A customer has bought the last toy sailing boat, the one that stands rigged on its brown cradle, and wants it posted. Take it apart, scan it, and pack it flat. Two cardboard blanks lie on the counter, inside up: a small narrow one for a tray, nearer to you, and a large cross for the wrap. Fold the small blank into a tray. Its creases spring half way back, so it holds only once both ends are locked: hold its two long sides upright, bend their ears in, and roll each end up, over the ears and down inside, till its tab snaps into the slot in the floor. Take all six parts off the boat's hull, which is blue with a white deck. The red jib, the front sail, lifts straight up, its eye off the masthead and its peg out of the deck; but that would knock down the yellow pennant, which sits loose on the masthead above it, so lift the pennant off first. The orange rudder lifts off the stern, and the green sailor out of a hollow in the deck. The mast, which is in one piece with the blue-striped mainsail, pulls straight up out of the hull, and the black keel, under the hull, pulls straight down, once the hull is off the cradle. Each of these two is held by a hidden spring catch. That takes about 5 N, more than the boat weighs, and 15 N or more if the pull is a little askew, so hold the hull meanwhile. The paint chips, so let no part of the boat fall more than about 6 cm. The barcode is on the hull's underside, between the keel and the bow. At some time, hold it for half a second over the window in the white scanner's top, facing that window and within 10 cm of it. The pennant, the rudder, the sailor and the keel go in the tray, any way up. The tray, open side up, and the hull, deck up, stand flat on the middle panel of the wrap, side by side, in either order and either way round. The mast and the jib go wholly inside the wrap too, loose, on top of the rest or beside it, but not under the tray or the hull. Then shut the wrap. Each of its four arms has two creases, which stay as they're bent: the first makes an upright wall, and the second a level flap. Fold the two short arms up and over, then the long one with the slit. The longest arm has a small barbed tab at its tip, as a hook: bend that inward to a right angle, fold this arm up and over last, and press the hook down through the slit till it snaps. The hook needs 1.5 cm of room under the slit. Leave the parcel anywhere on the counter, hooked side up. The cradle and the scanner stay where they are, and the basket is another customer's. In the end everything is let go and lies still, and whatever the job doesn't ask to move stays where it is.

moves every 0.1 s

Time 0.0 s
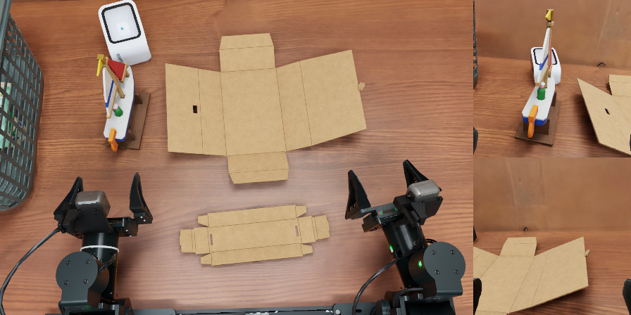C571 R558679310475504597596511524097 L443683306497509600599491504098

R488507501495486491500 L516505496495514505500
R475514501490473482500 L531511492490527511500
R463517499488461475500 L546508489490539515500
R453505496493451473500 L558499487492548516500
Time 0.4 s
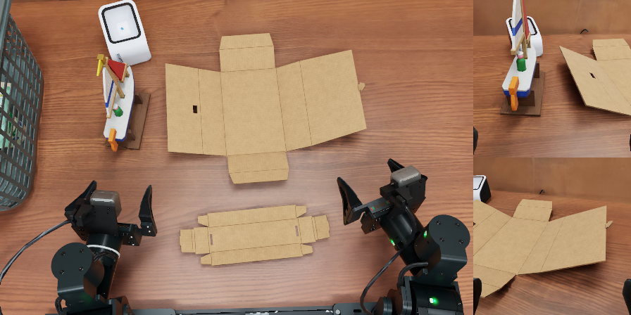C571 R553689311457528586590505543097 L449692304515526595599497485098

R451502492496448472490 L561497483493551516500
R453504491499447472490 L560499480494552516500
R457507490503448474478 L556501478496550516500
R460511491504449475482 L553502477498548515500
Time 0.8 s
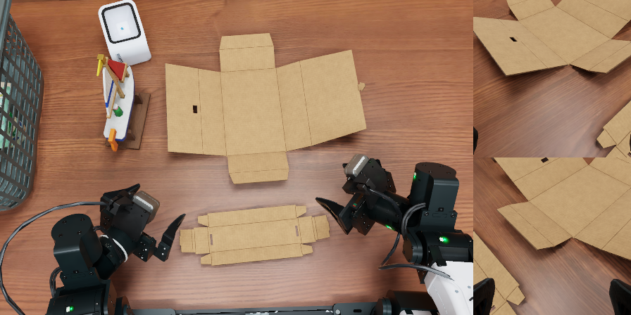C571 R540698306432557546557501582075 L466699298552548571580501440098

R464518489504451476468 L549505476500546514500
R467523490504453477476 L545508477500543513500
R472524493503458478471 L542511477499541512500
R476525495502462480481 L540513478498539511500
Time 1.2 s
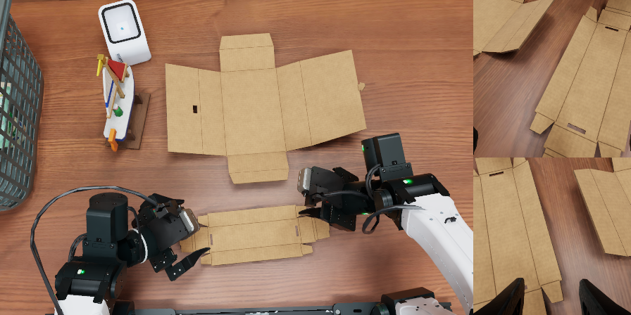C571 R530707300433573509516502599038 L479706289568561540550501413098

R483517500504472486485 L535511482499534509500
R489512502504480490493 L530510486500529508500
R494503504505488495500 L522504494503521505500
R496499506504493498500 L516499501504514503500
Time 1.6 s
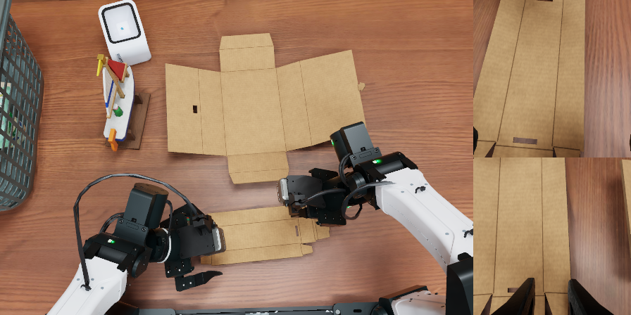C571 R526713298443582493492502600023 L488714280570571508517494402098

R497496506504496500500 L511493507506508500500
R496495506503497501500 L508491509506505499500
R496495505502498501500 L507490509505503498500
R496495505 L507490509505502498500
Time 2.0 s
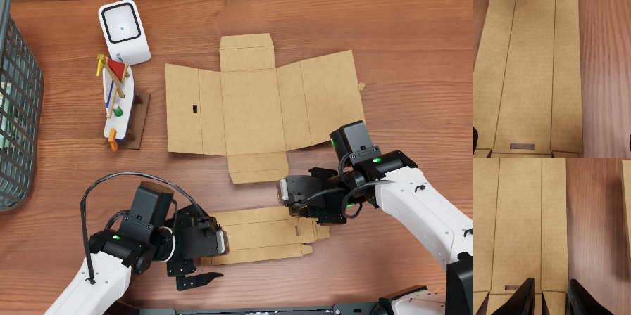C571 R526713299444582494490501599023 L489715279569572506513495401098

R496496504 L507489509505502498500
R497498502 L506489508504502498500
R498499501 L505492507503501499500
L503495503
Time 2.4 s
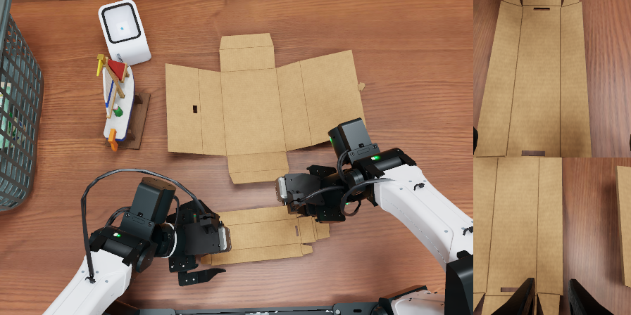C571 R525713299444582494489500599023 L491713281570571507512499401098

L501498501
hold
hold
hold
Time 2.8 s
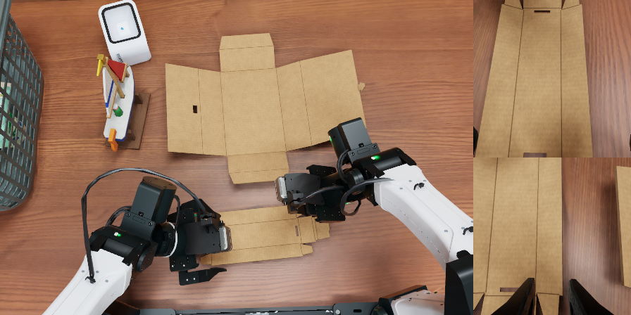C571 R525712299444582494489500599023 L491712282570571507511499401098

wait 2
R500503502488500499500
R501506505475501499500
R501509510469501499500
R502509513469501500500
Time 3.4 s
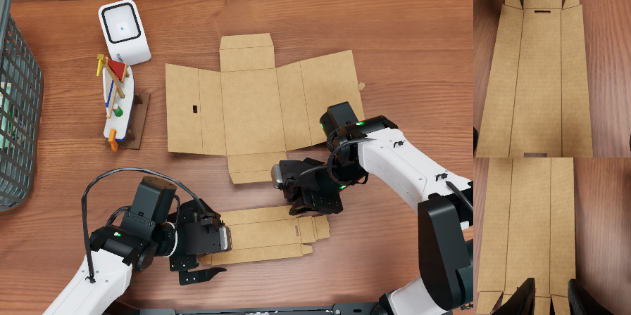C571 R525715299448579467489532594023 L491712282570571507511499401098

R501509514472501501500
R501511514474501501500
R501516509484501501500
R502522506493501502500
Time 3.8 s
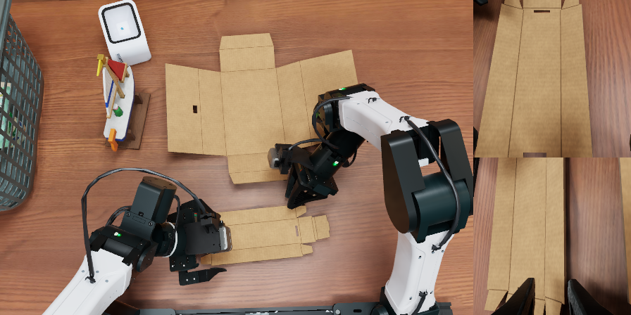C571 R525719302449567446490558581023 L491712282570571507511499401098

R503514502498501502500
R503507503
R503503503
R504502503
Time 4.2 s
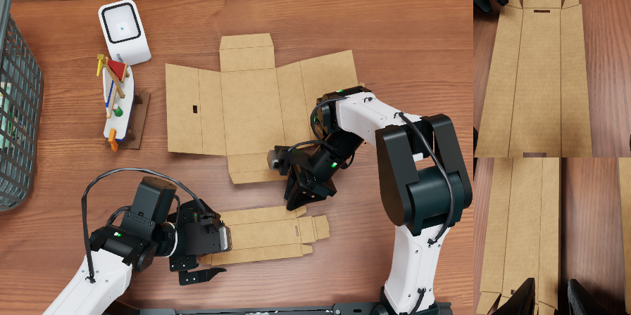C571 R525721302448566445490559580023 L491712282570571507511499401098

R504502502
R503502501
R502502499
R501502498
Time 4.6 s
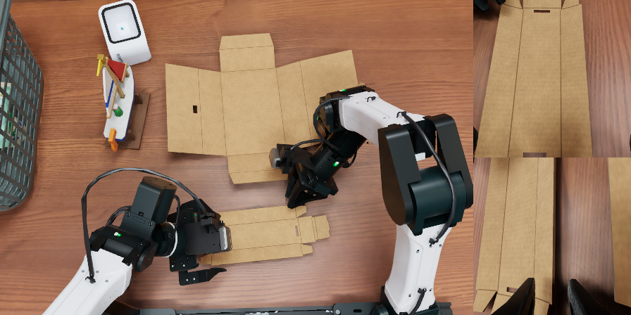C571 R525721303447566447490558581023 L491712282570571507511499401098

R501501498
R501501498
R501501498
R501501498
R501501498
R501501498
R500500498
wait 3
R500502495
R501504491499500499500
R501503489
R500500489
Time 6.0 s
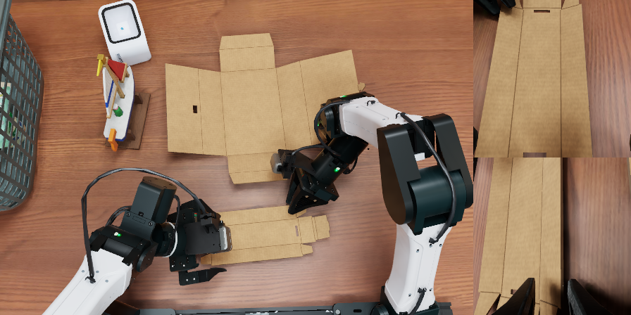C571 R526723300446564445490560579023 L491712282570571507511499401098

R501500492
R503500496502498497500
R503500499503498497500
R503500500503498497500
R503500500503498497500
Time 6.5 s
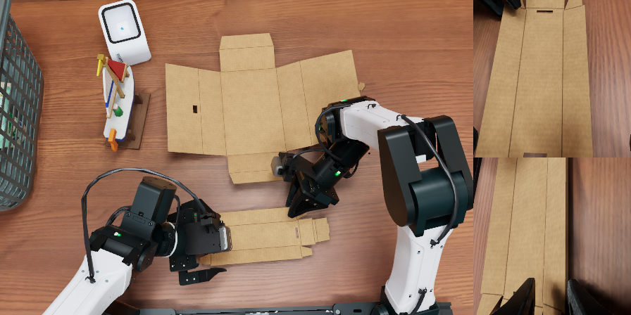C571 R525723298444562445490561579023 L491712282570571507511499401098

R503500500503498496500
R503500500503498496500
R503500501502498497500
hold
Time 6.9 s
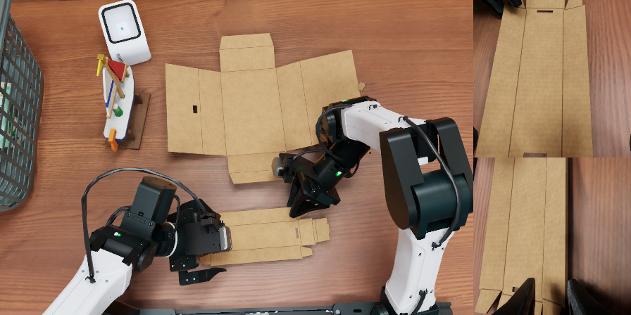C571 R526723298446565446491559580023 L491712282570571507511499401098

hold
hold
R499499501500500500478
R499499501500500500478
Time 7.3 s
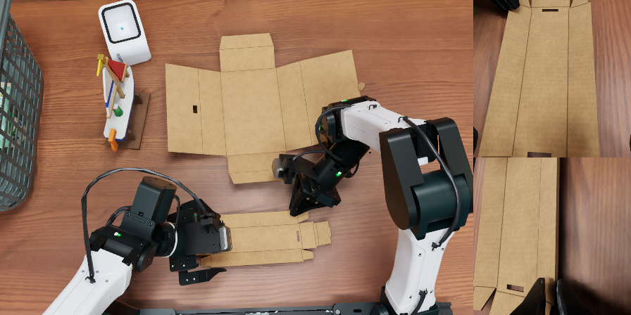C571 R527723298448566445491559580009 L491712282570571507511499401098

R498498501500501501492
R498501502501500501495
R499501502501500501495
R499501502501500501495
R498496503514499502495
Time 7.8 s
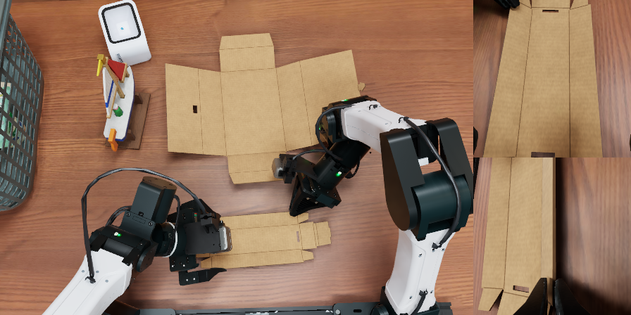C571 R527722298447565446492560580006 L491712282570571507511499401098

R498492503528498502495
R499491500539498502495
R502493494540499501496
R506497484537501499500
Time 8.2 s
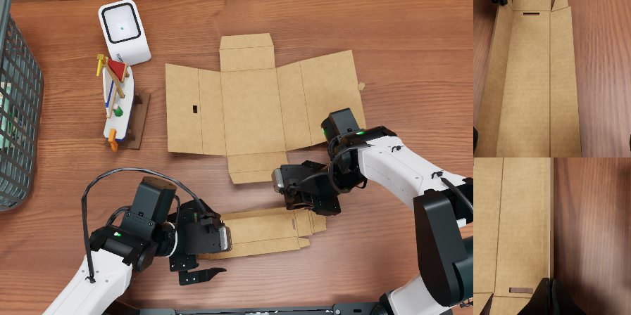C571 R525719300444581482486512598003 L491712282570571507511499401098

R507499481535502499500
R507502481532503499500
R507505482529504499498
R507508485515504498498
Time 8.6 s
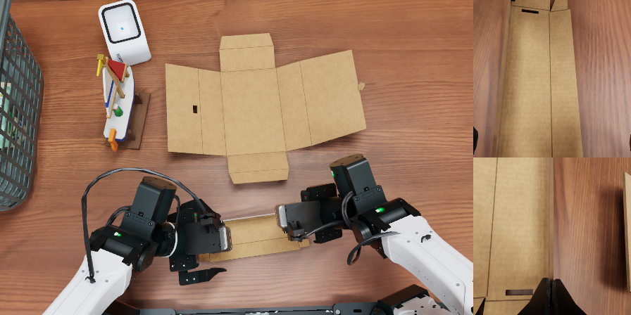C571 R525717297441578520487466593003 L491712282570571507511499401098

R508509488502504498498
R507511492496503497498
R506510493496502498498
R505509493496502498498
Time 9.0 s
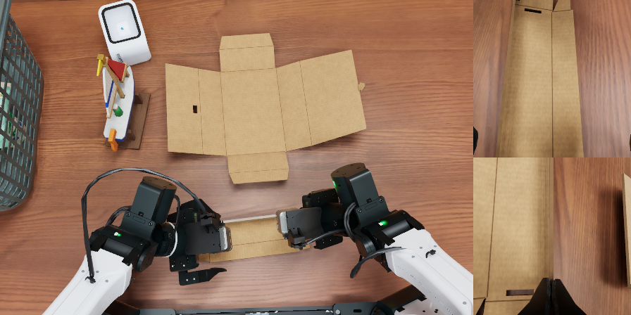C571 R525717296441578522488465593003 L491712282570571507511499401098

R505509493496502498498
R504508494497501498498
R503506495
R502504497
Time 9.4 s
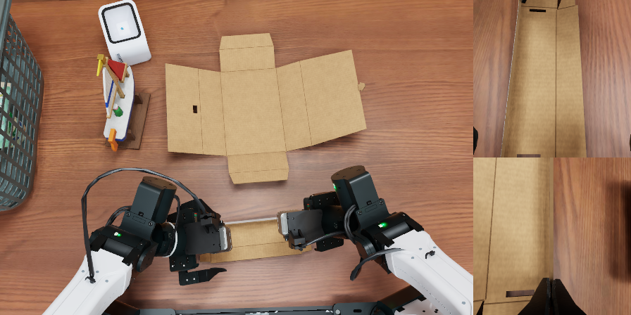C571 R526719295443579522490467594003 L491712282570571507511499401098

R501502498
R501501498
R501501498
hold
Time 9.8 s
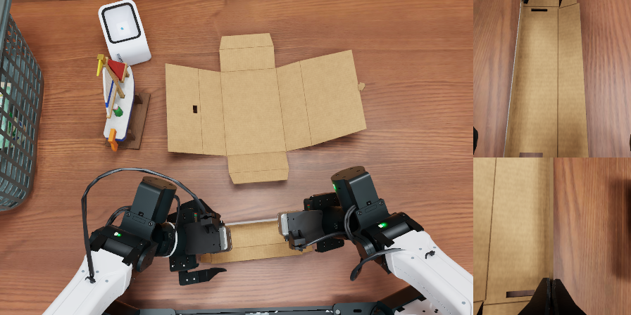C571 R527719294443580521490468594003 L491712282570571507511499401098

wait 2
L508506502
L516511504500501499500
L519518502
L517523498495499501500
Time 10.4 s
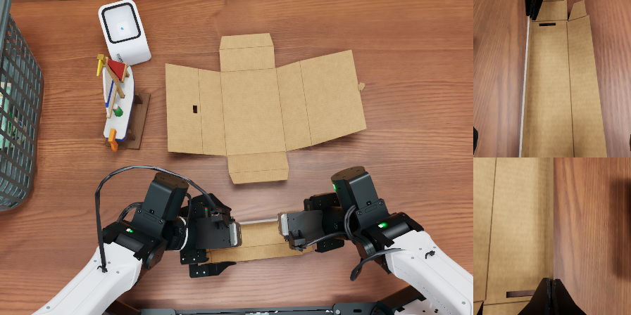C571 R527719294443580521489468594003 L496713285572569509509504400098

L509526496494498502500
L502529493493498503500
L496530492494498503500
L495529493495499503500
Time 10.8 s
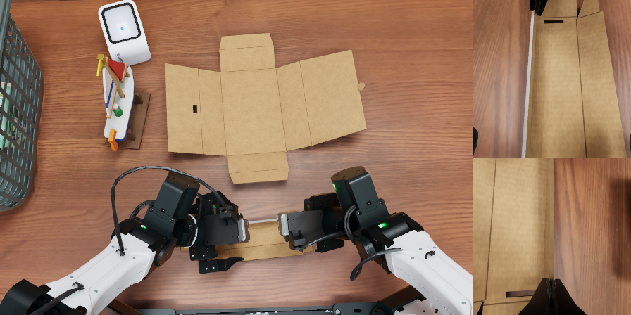C571 R527719294443580521489468594003 L499718288572569510510503401098

L495523492495499503500
L495517491495499502500
L495511491497499502500
L495510490497499502500
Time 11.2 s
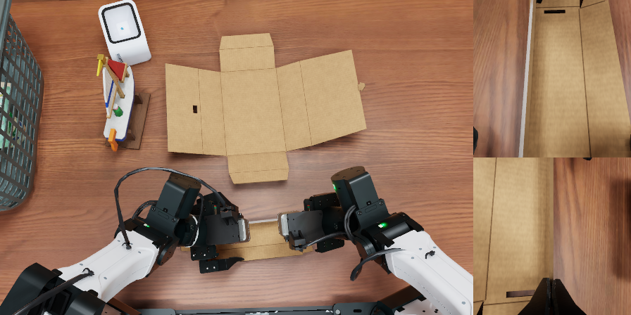C571 R527719294443580521489467594003 L499722288571569509511502401098

L495510490497499502500
L495510490497500502500
L496507493497500501500
L498505495
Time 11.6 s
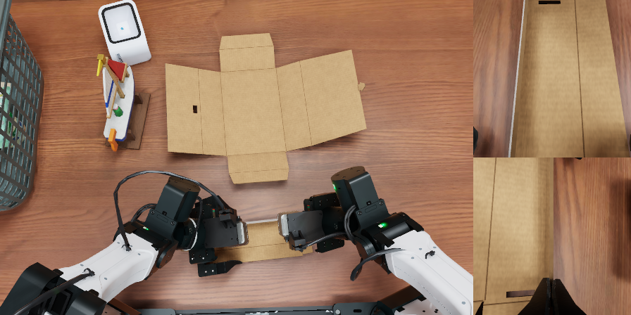C571 R527719294443580521489467594003 L498723286571570508511500401098

L499504496
L499502498
hold
hold
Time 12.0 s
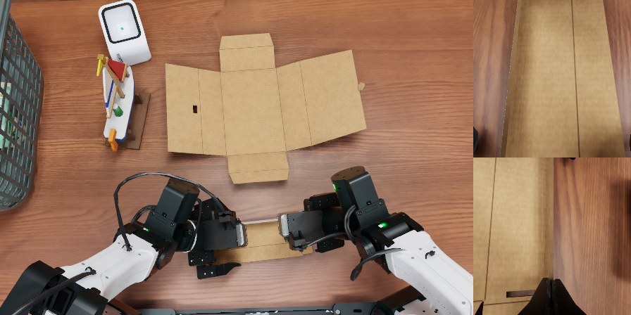C571 R527719294443580521489467594003 L498724285570571507511499401098

hold
L501499500500500500481
L501499500500500500481
L501498502497500500489
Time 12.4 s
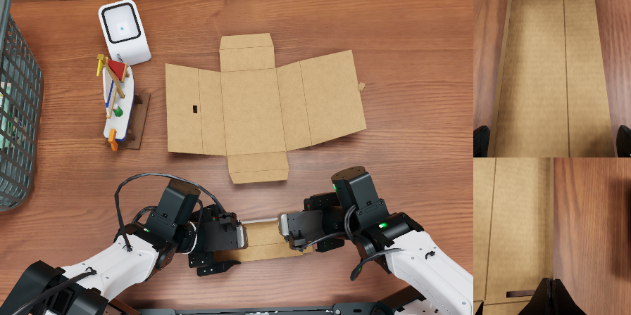C571 R527719295444580522489467594003 L498724284571571506510498401081

L500496505494499500500
L501494506490500499493
L501494506488500498494
L501493507491500497489
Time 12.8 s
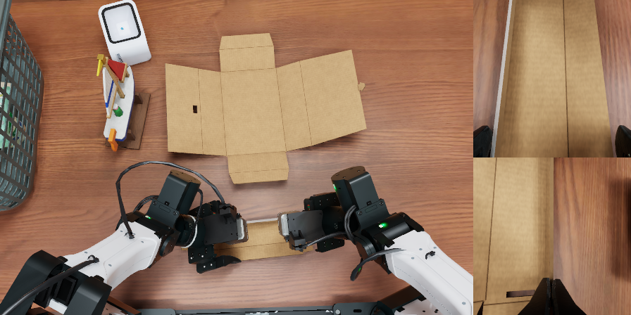C571 R527719295444580522489467594003 L498723284571571497510486401079

L500493509495500498490
L501493509503500499486
L501494508510501501488
L500496509515501503488
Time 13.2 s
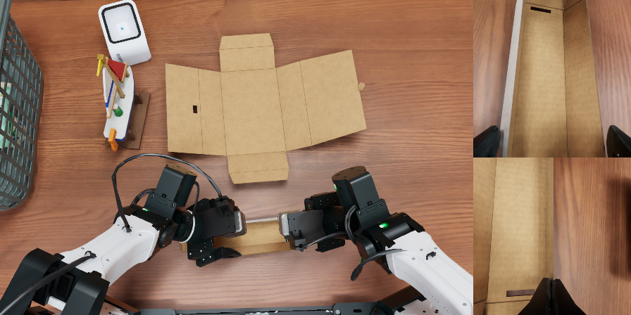C571 R527719295444580522489466593003 L499720286573568497511485402066

R499501499 L499500508518500504493
R498501499 L497502505514500504500
R498499500 L497501500507500503500
R498499500 L499500500504501502500
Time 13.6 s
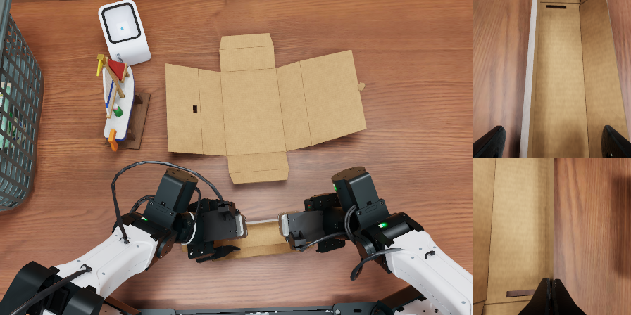C571 R527720294444580521489467594003 L498721288571570506512496401062

R498499501 L500498500503501501500
R498499501 L501498499503502500500
R498499501 L501497499503502500500
R499498501 L501498499
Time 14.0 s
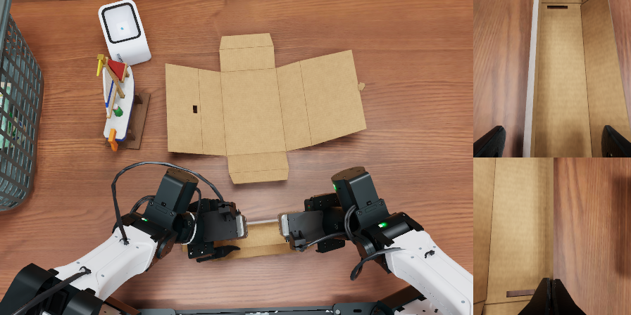C571 R527720294444580521489468594003 L498721288570571507511498401062

R499498501
R499498501
R499498501
R499498501
R499498501
R499498501
R499499501 L500493499
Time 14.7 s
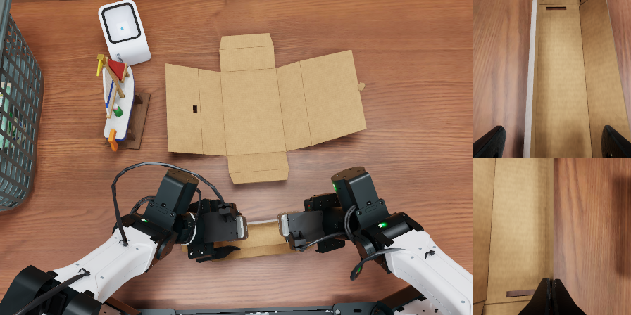C571 R527720294444580521489468594003 L498721288570571507511499401062

R499499501 L500486499
R499499501 L501480501500500499506
L503475506502499499506
L504477504503499498524
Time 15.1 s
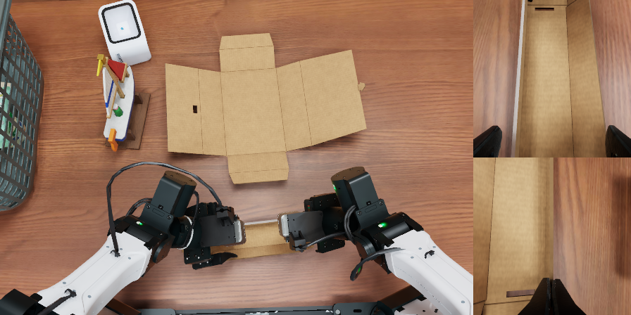C571 R527720294444580521489468594003 L497717285569572505510498401072

L505482500503498498521
L504493498501498498519
L502503497499498499510
L499513497497497501505
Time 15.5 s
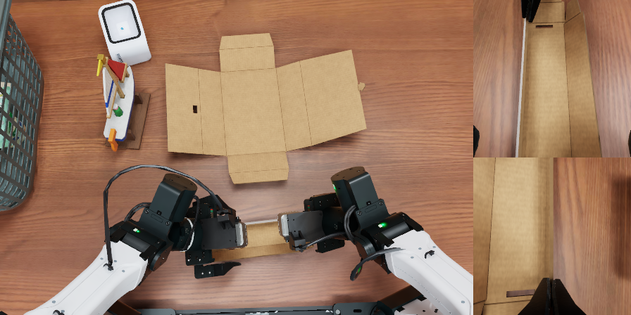C571 R527720294444580521489467594003 L498714284571570508509502400096

L499517498497498501500
L499520500497498501500
L499522499496498501500
L499521498496498501500
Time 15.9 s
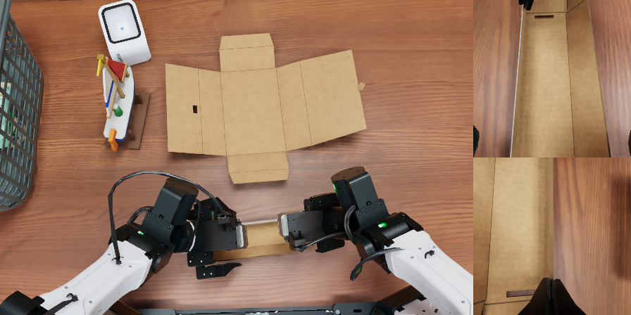C571 R527720294444580521489467594003 L498719285571569509510503401096

L498521498496498502500
L498515498496498502500
L498509498496499501500
L499504499
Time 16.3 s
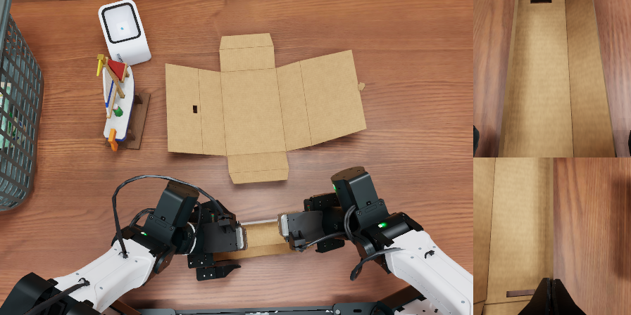C571 R527720294444580521489467594003 L498723284571570508510501401096

L500504500
L500503500
L500503500
hold
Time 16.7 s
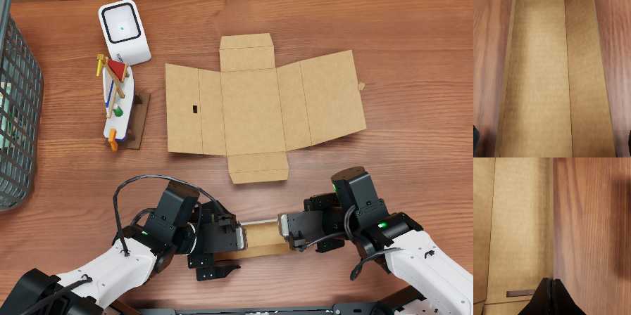C571 R527720294444580521489467594003 L498724284570571507510500401096

hold
hold
hold
L501498500
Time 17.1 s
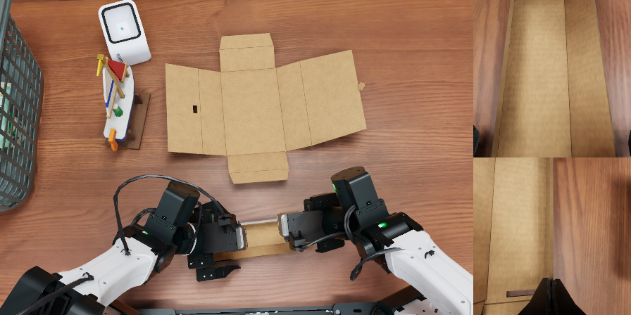C571 R527720294444580521489467594003 L498724284570571507511499401096

hold
hold
hold
hold
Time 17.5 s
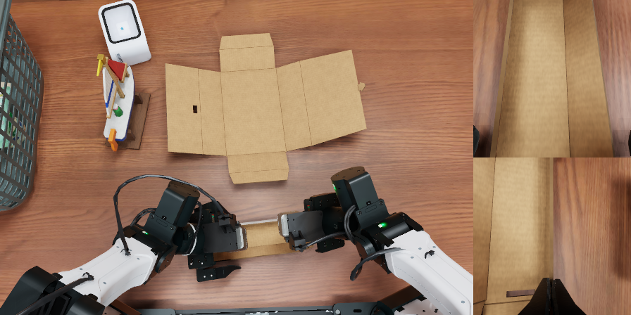C571 R527720294444580521489467594003 L498724284570571507511499401096

L500499502501499500485
L500499504501499500485
L500498505501499500482
L499498506501499500489
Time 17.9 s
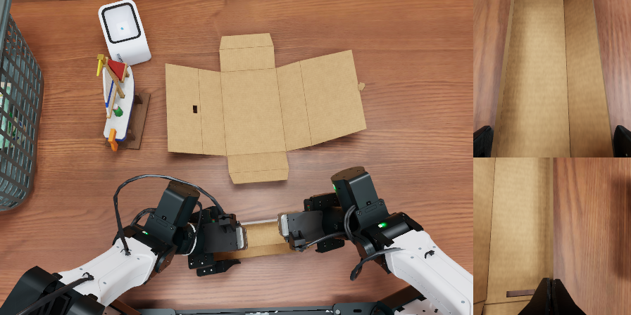C571 R527720294444580521489467594003 L498724284571571507511499401075

L499496508501499500488
L499495508501500500492
L499495509501500501492
L500495508
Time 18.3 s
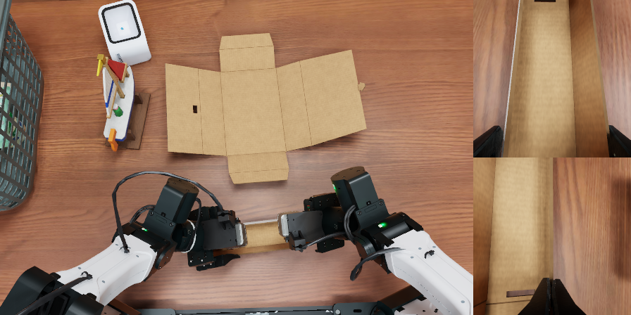C571 R527720294444580521489467594003 L498723285571571507512498401064

L500495508
L500495508
L500496508
L500496508
